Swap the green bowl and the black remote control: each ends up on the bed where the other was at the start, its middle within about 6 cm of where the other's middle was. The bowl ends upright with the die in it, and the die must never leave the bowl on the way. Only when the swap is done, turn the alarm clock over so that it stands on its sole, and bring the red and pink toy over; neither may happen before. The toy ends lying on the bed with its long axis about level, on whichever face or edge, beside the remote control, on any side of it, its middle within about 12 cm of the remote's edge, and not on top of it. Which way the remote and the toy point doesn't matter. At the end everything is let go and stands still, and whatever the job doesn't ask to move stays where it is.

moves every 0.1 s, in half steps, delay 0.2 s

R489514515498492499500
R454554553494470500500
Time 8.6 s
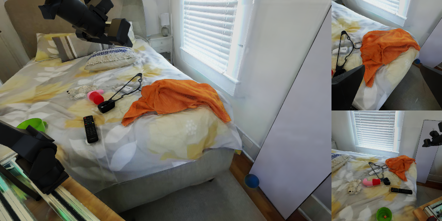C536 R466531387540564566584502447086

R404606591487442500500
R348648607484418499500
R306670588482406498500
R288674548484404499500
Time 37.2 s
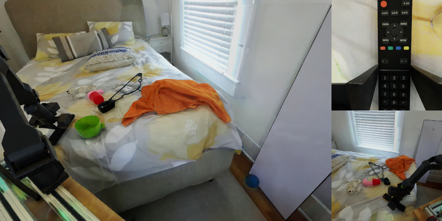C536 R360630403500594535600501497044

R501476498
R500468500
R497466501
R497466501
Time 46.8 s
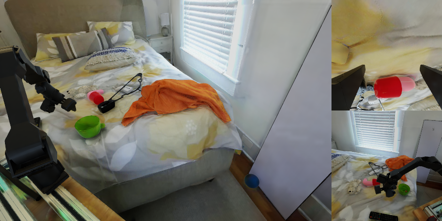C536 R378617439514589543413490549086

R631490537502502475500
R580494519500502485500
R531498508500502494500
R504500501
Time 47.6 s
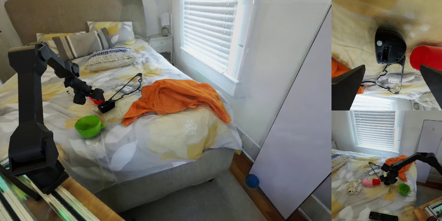C536 R401616446528585544413502550086

R503512503
R506524508
R507528511
R507526511
R505526512
R504516508
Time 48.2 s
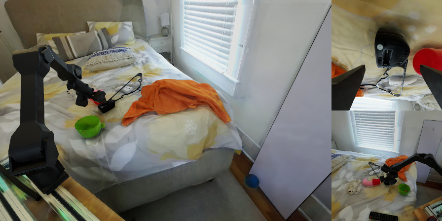C536 R402620447528585544414502551086

R502516507
R502522507
R503528509
R505526510
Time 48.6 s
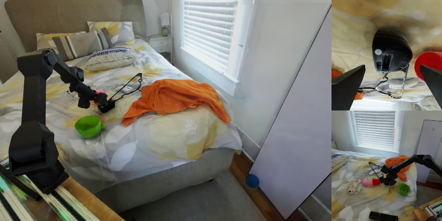C536 R403626449528585544414502551086

R503524509
R502516507
R503510505
R501506504
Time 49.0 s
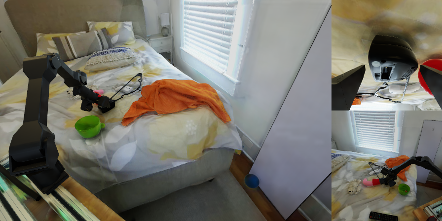C536 R404630450528585544414502551086

R499504502502500501492
R499500502502500501492
R500500500500500500485
R500498500500500500485
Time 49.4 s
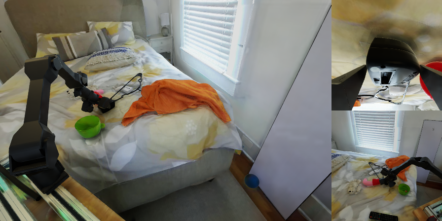C536 R404631450528585544414502551073

R500498500500500500485
R500498500500500500485
R500500500500500500485
R500500500500500500485
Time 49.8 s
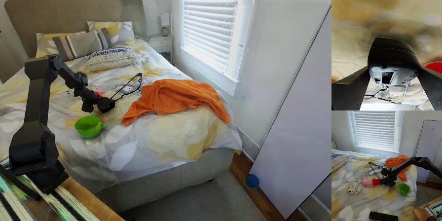C536 R404631450528585544414502551064

R500500500500500500492
R499498502500500500492
R500488500500500500492
R500474500
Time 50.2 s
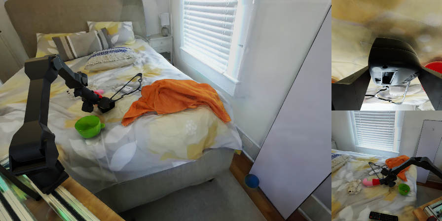C536 R404631450528585544414502551064

R500468500
R500468500
R500468500
R500468500
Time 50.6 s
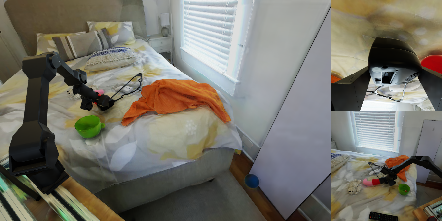C536 R404625450528585544414502551064

R500472500
R499484502
R499494502
hold
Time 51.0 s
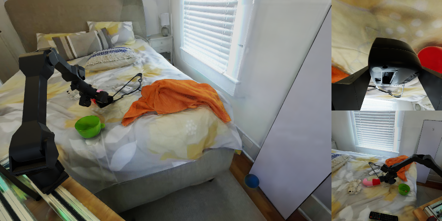C536 R404621450528585544414502551064

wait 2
R501498503503504503490
R501500503506508508490
R503502503507514511490
R502502507510518516490
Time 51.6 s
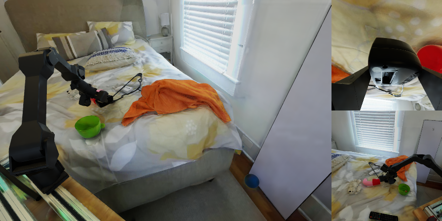C536 R404621450527585545415499552064

R504502508513522519490
R504506508514524521490
R503504509516528524490
R503500511518530529490
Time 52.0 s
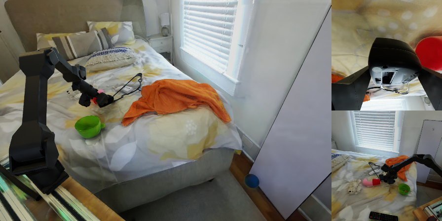C536 R404622452524584549426483565064

R505500510519532531490
R507500511521534534490
R505500512520536536490
R505498512521538540490
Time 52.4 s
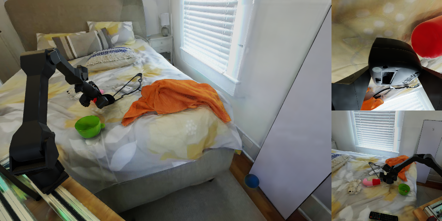C536 R405623454519582554446463575064

R505498510522538543490
R508498509522538543490
R508496509522540545490
R508494509520538548490
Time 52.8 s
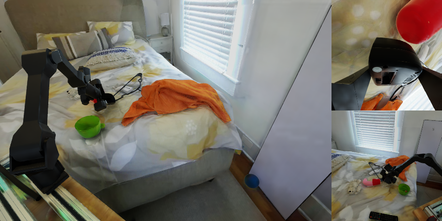C536 R405623456513577562480440578064

R506492508520538550490
R508490509520536550490
R508488507522536551490
R509488505520536550490
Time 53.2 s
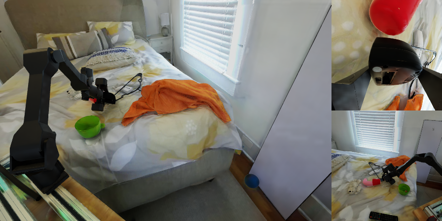C536 R406621458508571570523430568064

R509486505519534552490
R510486503517532552490
R510486501517528552490
R508484501518526550490
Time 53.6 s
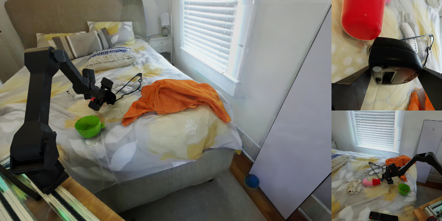C536 R408619459503563578561437548064

R509484499516524549490
R507484498515524547490
R505484497513520544490
R506484495512518542490
